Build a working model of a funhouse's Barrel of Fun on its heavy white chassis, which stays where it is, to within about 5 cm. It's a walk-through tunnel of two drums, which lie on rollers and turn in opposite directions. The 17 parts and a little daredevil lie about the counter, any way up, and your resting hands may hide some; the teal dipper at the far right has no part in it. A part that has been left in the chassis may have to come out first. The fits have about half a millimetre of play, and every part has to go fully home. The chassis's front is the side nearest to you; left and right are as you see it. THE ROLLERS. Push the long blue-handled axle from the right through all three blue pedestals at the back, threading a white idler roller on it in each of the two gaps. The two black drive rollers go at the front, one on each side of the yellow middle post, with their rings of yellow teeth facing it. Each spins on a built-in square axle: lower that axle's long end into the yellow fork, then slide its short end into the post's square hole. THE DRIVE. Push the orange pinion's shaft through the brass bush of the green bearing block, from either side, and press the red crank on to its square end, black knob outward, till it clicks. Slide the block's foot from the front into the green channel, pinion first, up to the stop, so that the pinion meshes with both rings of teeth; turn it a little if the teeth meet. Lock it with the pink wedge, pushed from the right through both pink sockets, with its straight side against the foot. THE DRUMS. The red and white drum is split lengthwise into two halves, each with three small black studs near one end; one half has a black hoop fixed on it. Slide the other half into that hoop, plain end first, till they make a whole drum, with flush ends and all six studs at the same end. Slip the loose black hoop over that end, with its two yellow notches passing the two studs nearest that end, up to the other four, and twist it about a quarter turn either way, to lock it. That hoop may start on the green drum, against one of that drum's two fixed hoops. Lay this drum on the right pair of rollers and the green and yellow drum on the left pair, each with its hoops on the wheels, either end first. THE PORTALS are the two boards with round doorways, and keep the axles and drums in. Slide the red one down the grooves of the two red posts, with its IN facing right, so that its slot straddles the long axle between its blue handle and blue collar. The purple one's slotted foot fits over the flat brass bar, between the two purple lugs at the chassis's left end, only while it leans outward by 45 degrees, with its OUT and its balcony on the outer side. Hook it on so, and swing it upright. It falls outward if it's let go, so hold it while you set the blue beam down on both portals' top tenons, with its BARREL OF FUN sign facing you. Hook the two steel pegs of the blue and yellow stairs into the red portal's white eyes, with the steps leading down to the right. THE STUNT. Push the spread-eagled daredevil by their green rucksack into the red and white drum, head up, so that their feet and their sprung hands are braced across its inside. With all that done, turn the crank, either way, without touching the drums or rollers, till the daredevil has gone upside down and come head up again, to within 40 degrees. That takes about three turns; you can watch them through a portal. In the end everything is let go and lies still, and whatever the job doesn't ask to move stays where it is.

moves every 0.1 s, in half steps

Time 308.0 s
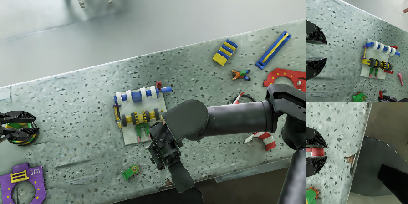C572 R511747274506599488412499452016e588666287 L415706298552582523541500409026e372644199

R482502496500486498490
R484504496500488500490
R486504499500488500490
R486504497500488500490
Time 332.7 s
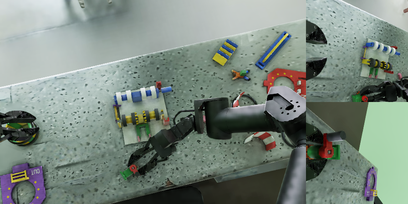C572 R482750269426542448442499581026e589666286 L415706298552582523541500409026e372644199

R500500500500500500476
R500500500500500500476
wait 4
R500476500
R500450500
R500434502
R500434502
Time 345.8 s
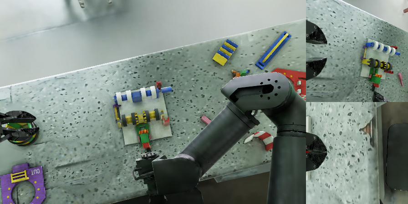C572 R498747276496597523402500480000e568647296 L415706298552582523541500409026e372644199

R504510476480502496500
R501514492492502499500
R498518500
R502520500
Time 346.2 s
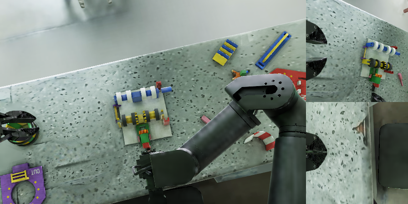C572 R498750275496598517402500481000e570649295 L415706298552582523541500409026e372644199

R502518498
R502518498
R502518498
R500516498
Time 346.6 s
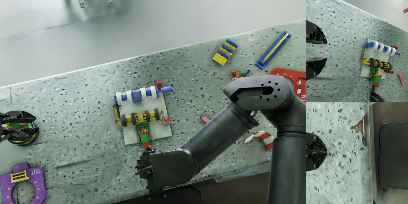C572 R498753275496598517402500481000e569651295 L415706298552582523541500409026e372644199

R500512498
R500506500
hold
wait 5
R500500504
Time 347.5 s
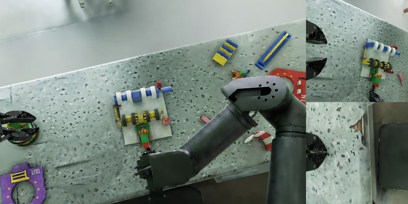C572 R498754275496598517402500481000e569651295 L415706298552582523541500409026e372644199

R499500510
R499500514
R496498518
R496498520
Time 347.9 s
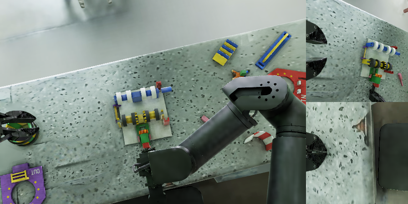C572 R498755277497599516402500480000e569651295 L415706298552582523541500409026e372644199

R497496514
R499496514
R496496516
R497498514
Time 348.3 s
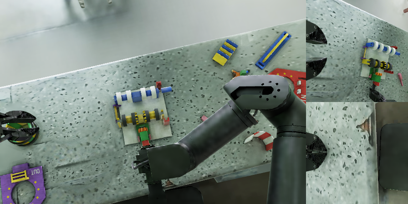C572 R497755279497599516402500480000e569650295 L415706298552582523541500409026e372644199

R496496516
R498496516
R499496514
R497498514
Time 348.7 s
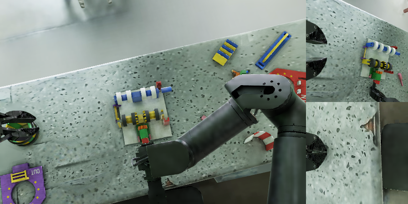C572 R497755280497599517402500480000e569650295 L415706298552582523541500409026e372644199

R496498518
R496496516
R497496514
R496496516
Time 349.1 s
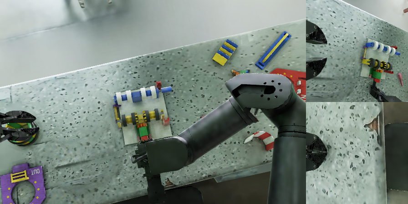C572 R497755282497599516402500480000e569649295 L415706298552582523541500409026e372644199

R497496514
R496496516
R498498516
R499496514
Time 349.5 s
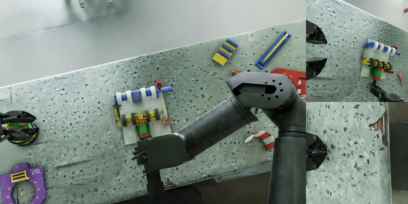C572 R496755284497599517402500480000e569649295 L415706298552582523541500409026e372644199

R499496508
R497496506
R499496506
R500498504
